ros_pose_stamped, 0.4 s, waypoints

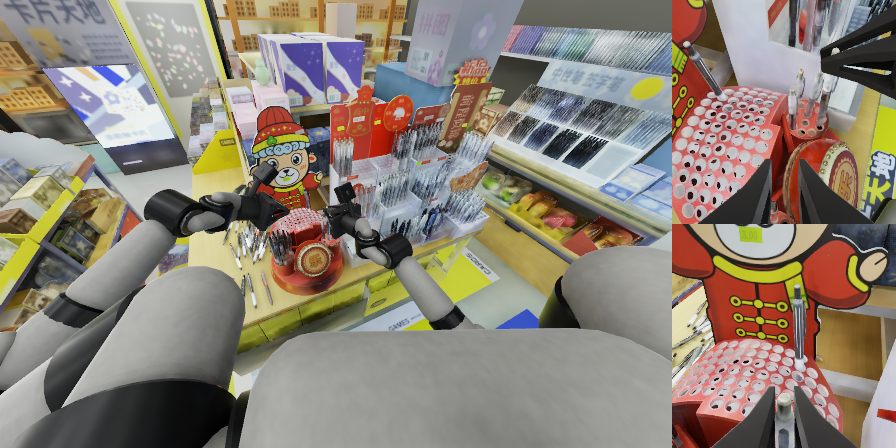R 537 72 263, 75 63 -20, 64 -77 0, 9. L 490 185 303, 57 -60 -56, -73 -68 0, 14. Base. Camera 64 63 676, 71 -3 -71, -2 -100 2
right_pose: {position: {x: 0.5368, y: 0.0719, z: 0.2629}, orientation: {x: -0.728, y: -0.263, z: -0.595, w: 0.216}}
right_gripper: {position: 0.0092}
left_pose: {position: {x: 0.4904, y: 0.1849, z: 0.3032}, orientation: {x: 0.809, y: -0.352, z: 0.433, w: 0.186}}
left_gripper: {position: 0.0136}
base: {forward: 0.0000, left: 0.0000, turn_left: 0.000}

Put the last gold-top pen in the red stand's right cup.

right_pose: {position: {x: 0.5391, y: 0.0724, z: 0.2495}, orientation: {x: -0.724, y: -0.261, z: -0.601, w: 0.215}}
right_gripper: {position: 0.0000}
left_pose: {position: {x: 0.4903, y: 0.1848, z: 0.3032}, orientation: {x: 0.809, y: -0.352, z: 0.433, w: 0.185}}
left_gripper: {position: 0.0146}
